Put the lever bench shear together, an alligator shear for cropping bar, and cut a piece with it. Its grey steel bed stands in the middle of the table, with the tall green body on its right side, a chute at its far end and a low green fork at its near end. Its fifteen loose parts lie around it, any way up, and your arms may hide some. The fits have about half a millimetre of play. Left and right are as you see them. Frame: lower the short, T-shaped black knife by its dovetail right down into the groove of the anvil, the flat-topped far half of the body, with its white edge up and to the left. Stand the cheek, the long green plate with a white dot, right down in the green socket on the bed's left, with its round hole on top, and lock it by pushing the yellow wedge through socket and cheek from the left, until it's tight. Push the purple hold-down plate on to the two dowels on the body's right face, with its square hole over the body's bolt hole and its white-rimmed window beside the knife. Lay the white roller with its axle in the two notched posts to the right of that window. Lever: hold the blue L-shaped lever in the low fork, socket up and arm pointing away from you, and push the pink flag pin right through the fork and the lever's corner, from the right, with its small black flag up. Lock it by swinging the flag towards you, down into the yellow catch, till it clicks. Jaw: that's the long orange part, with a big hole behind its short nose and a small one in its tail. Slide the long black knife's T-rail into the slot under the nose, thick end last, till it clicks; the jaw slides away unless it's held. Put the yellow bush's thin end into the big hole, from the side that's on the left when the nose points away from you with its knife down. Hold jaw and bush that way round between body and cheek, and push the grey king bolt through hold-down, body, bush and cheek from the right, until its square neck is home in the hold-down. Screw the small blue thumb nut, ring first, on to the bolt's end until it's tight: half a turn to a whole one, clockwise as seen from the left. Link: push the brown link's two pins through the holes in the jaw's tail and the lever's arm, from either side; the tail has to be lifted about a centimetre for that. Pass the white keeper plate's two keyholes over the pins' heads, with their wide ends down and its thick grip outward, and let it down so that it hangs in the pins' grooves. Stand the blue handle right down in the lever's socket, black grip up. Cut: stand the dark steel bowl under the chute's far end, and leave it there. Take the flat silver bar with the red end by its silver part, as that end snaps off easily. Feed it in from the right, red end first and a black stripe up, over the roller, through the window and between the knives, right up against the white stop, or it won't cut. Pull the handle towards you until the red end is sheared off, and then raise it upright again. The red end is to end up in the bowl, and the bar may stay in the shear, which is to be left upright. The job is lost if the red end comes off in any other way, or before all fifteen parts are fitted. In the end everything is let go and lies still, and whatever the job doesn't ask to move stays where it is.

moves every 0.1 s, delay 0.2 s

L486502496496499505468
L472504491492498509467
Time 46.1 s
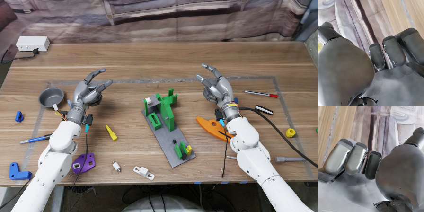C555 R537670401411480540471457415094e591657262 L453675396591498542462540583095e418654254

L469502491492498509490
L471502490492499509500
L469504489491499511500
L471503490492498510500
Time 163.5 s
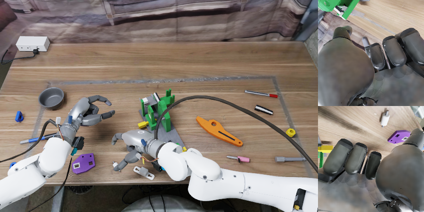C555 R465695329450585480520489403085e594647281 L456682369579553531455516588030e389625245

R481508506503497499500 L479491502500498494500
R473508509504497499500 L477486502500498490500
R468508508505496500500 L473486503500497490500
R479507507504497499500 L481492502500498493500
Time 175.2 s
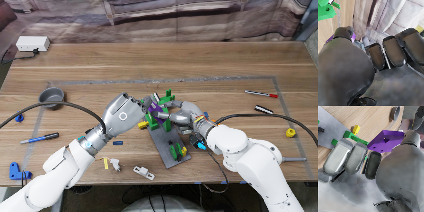C555 R500665354406532509471437428066e590660250 L487654354508555583550426545027e392632235

L502499499
hold
hold
hold
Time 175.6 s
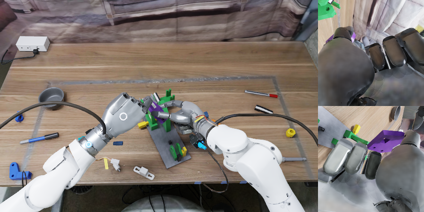C555 R500665354406533509471437428066e591660250 L487654354508555583550426545026e392632235

hold
hold
L506504501
L511507501
L511509501
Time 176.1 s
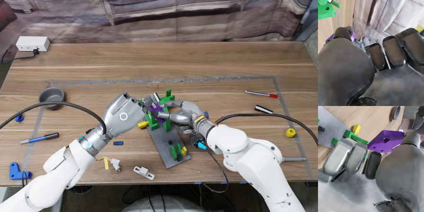C555 R500665354406533510471437428066e591660250 L488654354509555583550425544026e393632235

L509508501
L506507501
L505506501500500499500
L503504501
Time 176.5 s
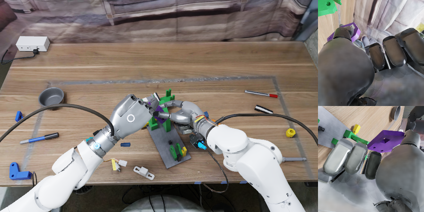C555 R500665354406533510471437428066e591660250 L492656354509555583550425544026e396637236

L504505501
L504505501
L504505501
L502504501499499500475
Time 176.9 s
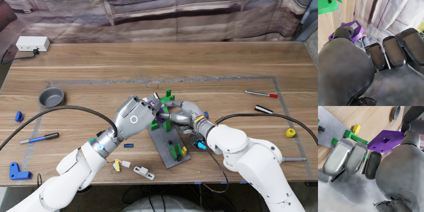C555 R500665354406533510471437428066e591660251 L494658354510554583549425543026e397639237

L500502501499499500475
L499500500500500500494
L499500500500500500494
L499500501500500500494
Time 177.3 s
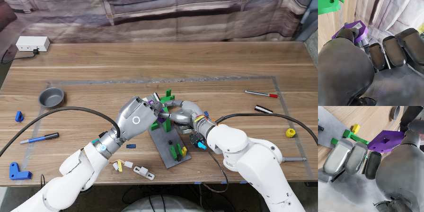C555 R500664354406532510471437428066e591660251 L495659354509555583549425544009e398640237

L499499501
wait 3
R500500500500500500524
R500500500500500500524
R500500500500500500519
hold
L501502499
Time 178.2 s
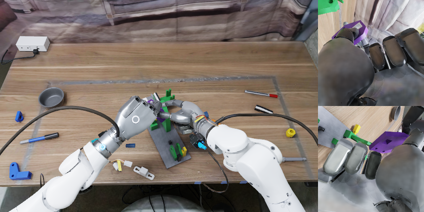C555 R500665354406533509471437428083e591660250 L495658355509555583549425544009e398640237

L501502499
L501502499
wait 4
R504503495
R508507491
R515513483
R519517477
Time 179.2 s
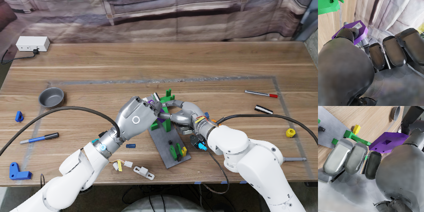C555 R501665353406532509471437428085e592660249 L495659354509555583549425544009e398640237

R514513483
R520504496504500500500
R530495507510500500500
R533499508509501499500
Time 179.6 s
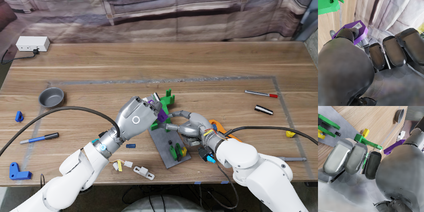C555 R507670347406532509472438427085e599658239 L495659354509555583549425544009e398640237

R533504507509501500500e522484480 L503498508495501503494
R535505508510501500500e519484479 L506496517489502506494
R534509507508501499500 L506487519492502506494
R532511506508501500500 L506486521493502506494
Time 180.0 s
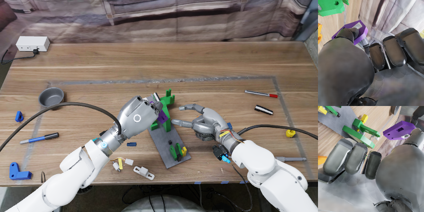C555 R518667351405529514473450418085e608652231 L496661356508562578551430550009e398640240

R535512508510501500500 L508492522490503506494
R532515507508501500500 L507491521492502506494
R531518507508501500500 L506493522493502506494
R532519508510501500500 L508497522490503506494
